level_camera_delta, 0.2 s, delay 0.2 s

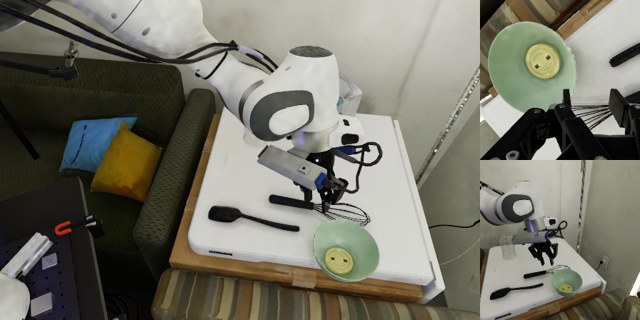R 172 593 403, 16 96 -21, -64 26 72, 45. Camera 739, 0 74 67, 100 0 0

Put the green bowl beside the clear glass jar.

R503500496498501497501
